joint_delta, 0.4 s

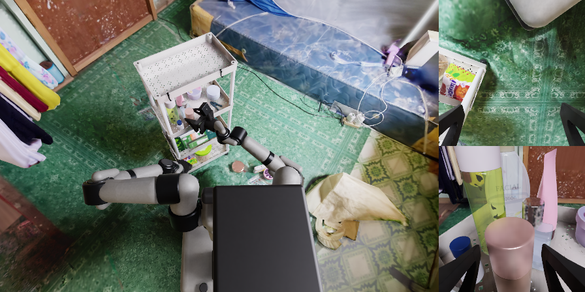R joints -21 21 -44 -127 34 31 2, 447 172 614, 50 86 -11, 86 -51 -3, 58. L joints -57 82 -94 -129 -33 14 -51, 245 241 358, 1 3 -100, -83 55 1, 89. Camera -161 43 1494, 46 0 -89, 0 -100 0

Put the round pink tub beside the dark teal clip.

R502503502496499493500501
